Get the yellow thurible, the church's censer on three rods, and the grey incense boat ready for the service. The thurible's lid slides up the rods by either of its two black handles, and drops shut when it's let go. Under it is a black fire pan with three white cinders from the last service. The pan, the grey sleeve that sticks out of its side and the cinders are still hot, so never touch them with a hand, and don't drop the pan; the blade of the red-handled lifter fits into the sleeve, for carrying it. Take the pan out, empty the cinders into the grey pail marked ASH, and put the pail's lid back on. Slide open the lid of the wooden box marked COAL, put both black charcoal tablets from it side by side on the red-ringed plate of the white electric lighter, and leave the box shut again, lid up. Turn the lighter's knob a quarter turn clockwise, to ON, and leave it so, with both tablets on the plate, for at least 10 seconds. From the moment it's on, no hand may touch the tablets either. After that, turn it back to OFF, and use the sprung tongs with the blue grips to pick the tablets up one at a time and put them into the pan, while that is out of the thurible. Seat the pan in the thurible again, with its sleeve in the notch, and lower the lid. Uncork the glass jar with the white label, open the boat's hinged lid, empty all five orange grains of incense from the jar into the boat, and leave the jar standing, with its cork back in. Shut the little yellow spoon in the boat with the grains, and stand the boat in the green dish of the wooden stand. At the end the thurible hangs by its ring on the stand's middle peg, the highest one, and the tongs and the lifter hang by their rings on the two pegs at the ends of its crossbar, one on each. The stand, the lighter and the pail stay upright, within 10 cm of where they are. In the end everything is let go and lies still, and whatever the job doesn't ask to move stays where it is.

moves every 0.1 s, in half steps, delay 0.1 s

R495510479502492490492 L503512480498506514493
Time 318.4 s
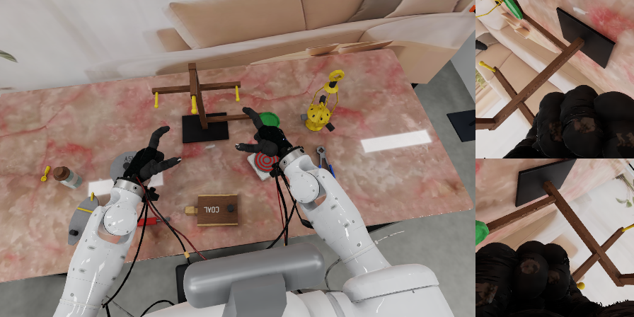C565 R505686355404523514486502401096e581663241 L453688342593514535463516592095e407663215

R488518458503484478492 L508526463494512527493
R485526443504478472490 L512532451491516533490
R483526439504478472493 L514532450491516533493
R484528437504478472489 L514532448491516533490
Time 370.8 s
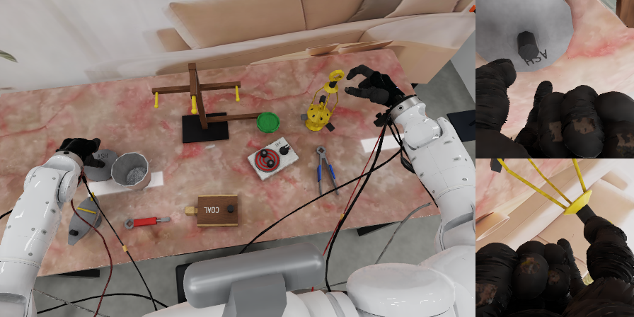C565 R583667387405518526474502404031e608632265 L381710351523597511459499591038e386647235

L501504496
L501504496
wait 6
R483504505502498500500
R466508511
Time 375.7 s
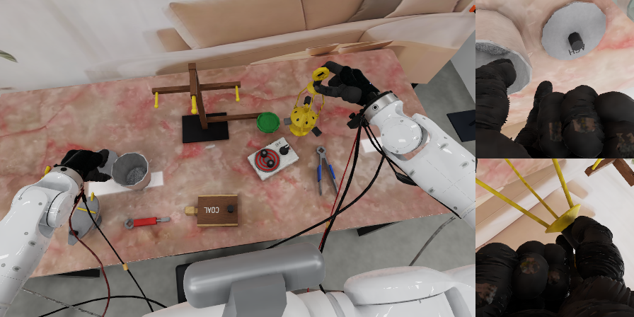C565 R550647372403516518482503402015e617614256 L399696332534594509470502595038e377636216

R450500468500498498490 L541490458501508494500
R434500457498492500490 L550490449503510492500
R460502473 L529496468503506496500
R460506473 L530504466501506496496
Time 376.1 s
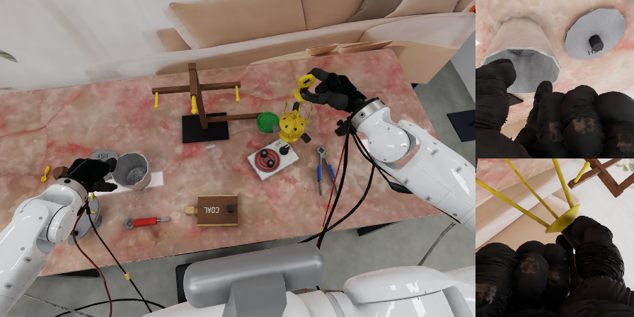C565 R541646366403516515485503401015e618613256 L406695325537592508474502597038e375632211

R448508468500498498490 L541506458503508494500
R430508457500494500490 L551512447501510492500
R458506473 L532510466501506494500
R457508475498496502490 L527516470501504496500
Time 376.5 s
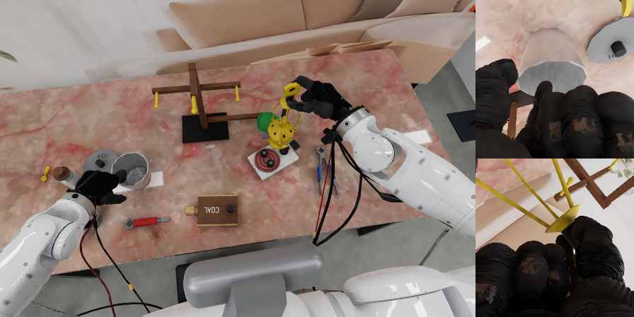C565 R531646360402517514487503401015e617615256 L414697316542590507480502598036e375629207

R446512471498496500490 L534524465503506494500
R429510461 L546534454501508492500
R455504475 L531524468499504496500
R455506477502496502490e488538496 L529528472501504496500
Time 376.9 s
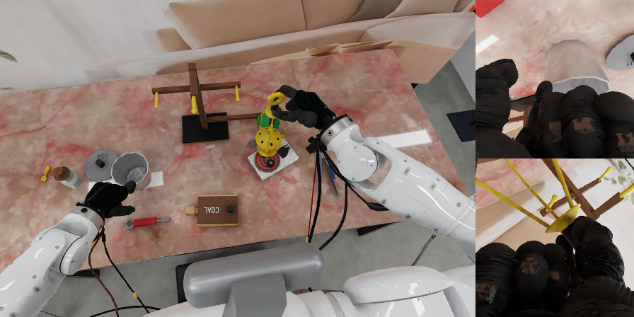C565 R521648355402517512488502401015e615621255 L420702310545589506483502599036e376629203

R445514473e482550497 L531536468503506494500
R431516465498496502490 L539550457499506494500
R455508477 L522532475
R457508479500496502490 L517522482501502496500
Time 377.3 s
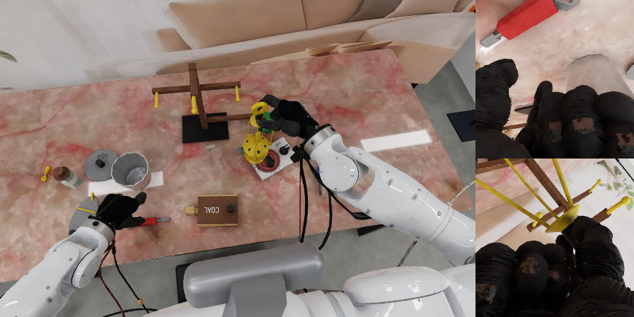C565 R511651350402517510490503401015e612629256 L426709303548588505487502599036e378631201

R445518475 L517522484503504496500
R431522465500496502490 L522528477499504496500
R453510477 L512516486
R455510479499496504490 L505506495
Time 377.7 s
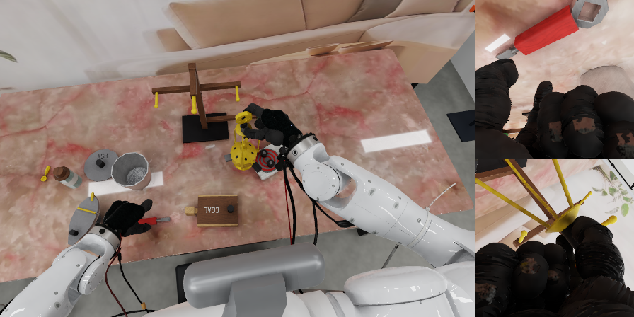C565 R501654345402517509491504400015e607638257 L429713300550587504489502599036e379633200

R445518477
R432524469498496502490
R455514479
R455514479
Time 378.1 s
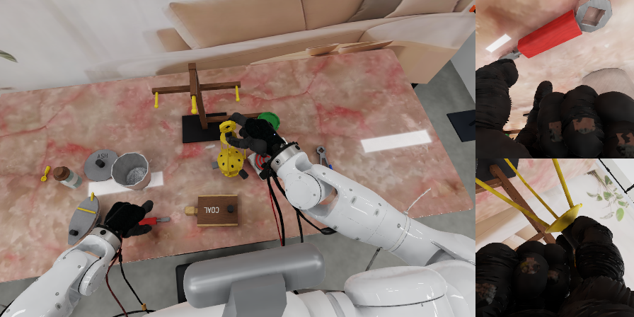C565 R492658341402516507493503400015e602644257 L429713300550587504489501599036e379633200

R445520475500498500490
R434522468
R449530478500496500490
R462538484
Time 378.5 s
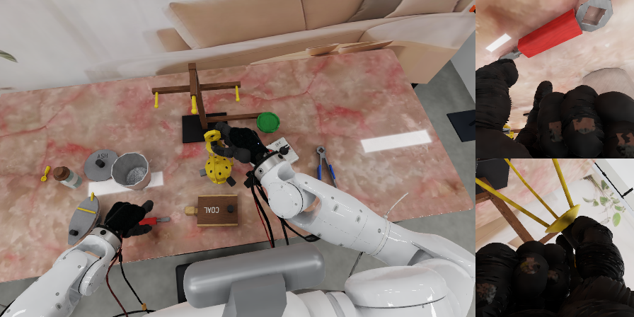C565 R482662337402517506494503400015e597650258 L429713300550587504489501599036e379633200

R481538491e479522489
R491530493e486516486
R498518498
R498506498
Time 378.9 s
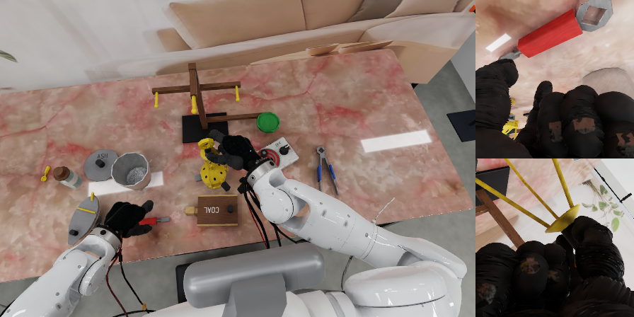C565 R479669336402517505495503400015e594653257 L429713300550587504489501599036e379633200

R498500498500500500524
R498500498500500500524
R498498498500500500516
hold
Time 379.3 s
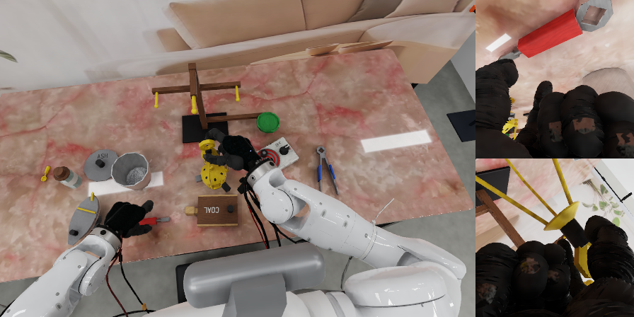C565 R479668336402517506495503400034e594652256 L429713300550587504489501599036e380633200

R517500497
R533496495
R537498496
R523502495
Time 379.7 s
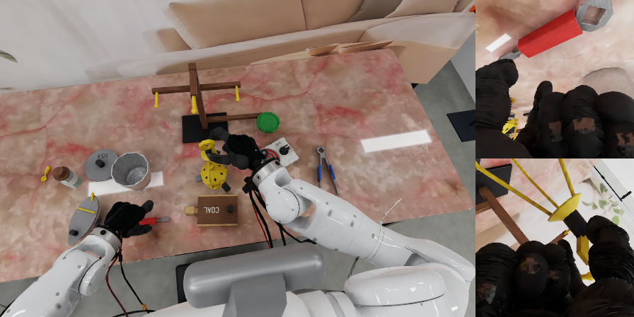C565 R484666336402516506495503400034e597650255 L429713300550587504489501599036e380633200

R517502495
R517498495
R517498497
R515500496
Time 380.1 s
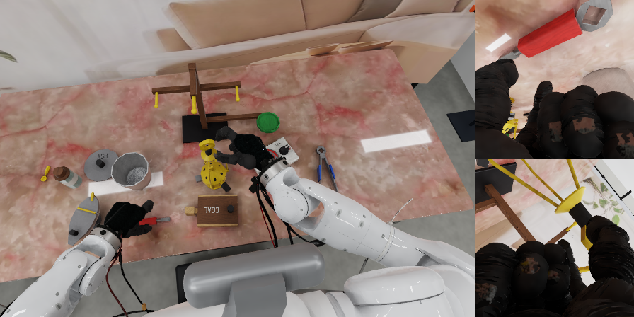C565 R488665336402517506495503400034e601647254 L429713300550587504489501599036e380633200

R513500496
R513500496
R513500496
R509502495
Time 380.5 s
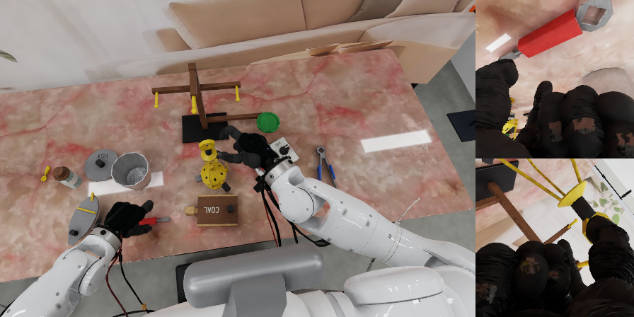C565 R490664336402517506495503400034e602645254 L429713300550587504489501599036e380633200

R503504496
R499506496
R498506498
R498506498
R499506496
R501506496
R500506498
R498506498
R498504498
R498506498
R498506498
R498506498
R500506498
R501506496
R499504496
R498504498
R498504498
R498504498
R500504498
R500504498
R500504498
R500504498
R500504498
R500504498
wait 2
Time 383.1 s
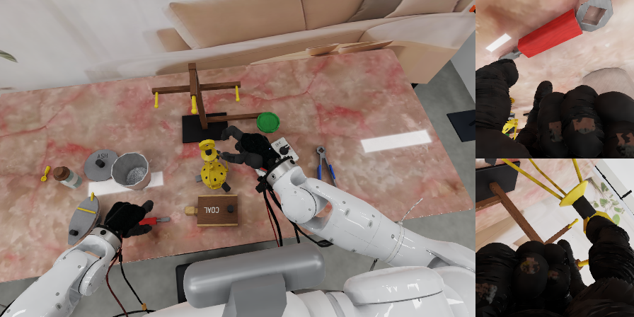C565 R491664335402517506495503400034e603645254 L429713300550587504489501599036e380633200

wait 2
L502518500502502500500
L502534500
L500540500500502500500
L500536502
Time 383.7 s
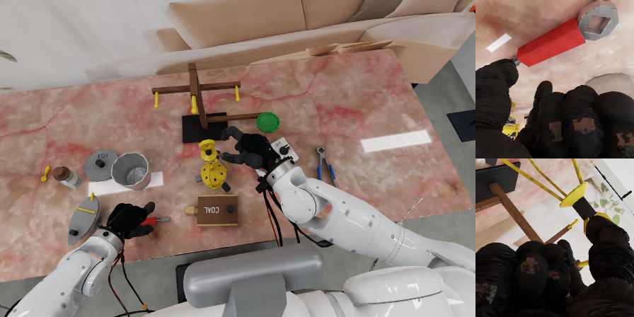C565 R491664335402517506495503400034e603645253 L429719300550587504491500600036e382636200

L500532502
L500530500
L500516500500502500465
L500504500500502500465
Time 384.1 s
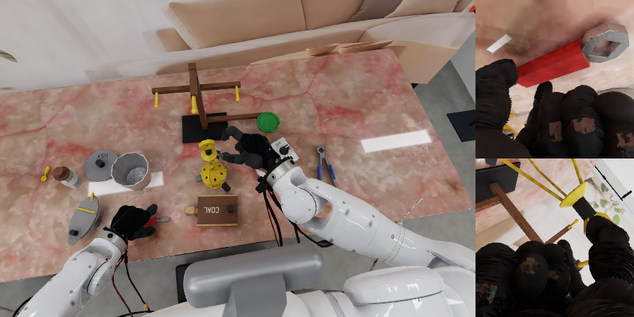C565 R491664335402517506495503400034e603645253 L429724300550587504491500600017e384640200

L500500502500500500486
L500500502500500500486
L498500502500500500486
L500476500
L500454500
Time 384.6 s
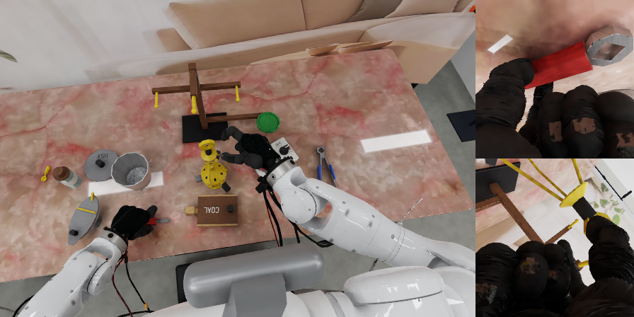C565 R491664335402517506495503400034e603645253 L429723300550587504491501600017e383638200

L500442502
L498444502
L500466500
L500486500
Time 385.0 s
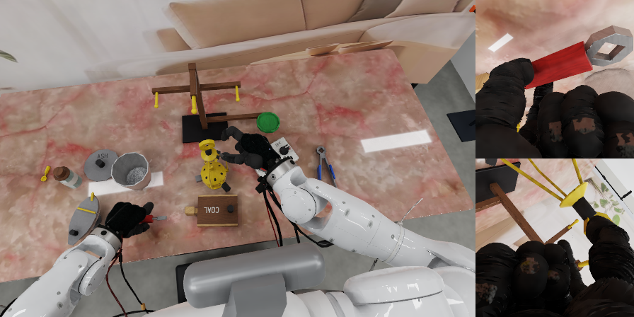C565 R491664335402517506495503400034e603645253 L429713301550587504492500600017e380633200

hold
hold
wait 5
R501510496515494496500 L513502520500494500490
R501518492528488490500 L526502540500490500490
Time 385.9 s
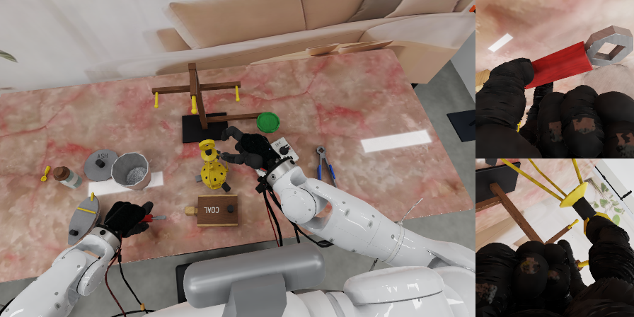C565 R491665334402519504498511401034e603644254 L431713303549587505489501599017e381637201

R505526493526490490500 L537498558500488498490
R505520495524492492500 L539498565500486500490
R505518497520492491500 L539498563502488500490
R505516497520492491500 L543498561500488498490
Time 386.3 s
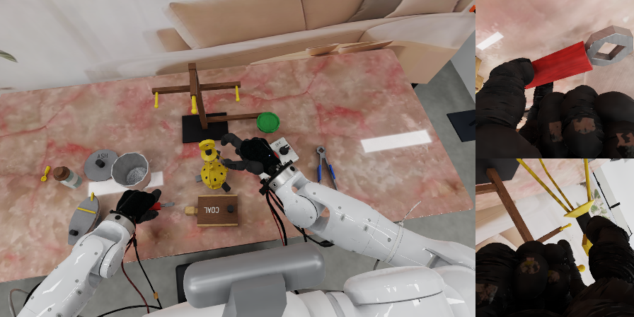C565 R491669333403524501506526404034e604644254 L437713313548587508481501598017e388646206

R505514497524492492500 L543500563500486498490
R503516496521492493500 L539498561500488498490
R505518497524490492500 L534500552500490498490
R503520494530488488500 L531500549500492500490
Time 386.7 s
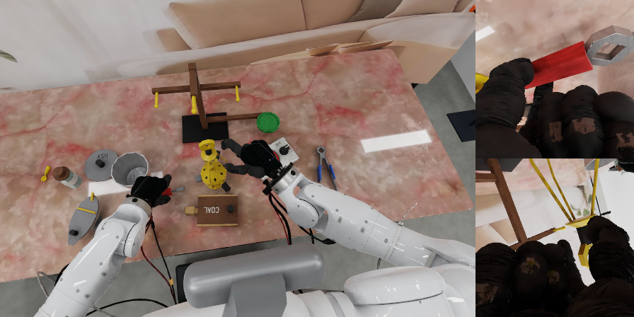C565 R492672331405531499515542410034e603643255 L444714324547587512472502596017e395656213

R505524495532488487500 L522500528
R505524495532488489500 L510498512
R505522495532488489500
R503522494532488489500
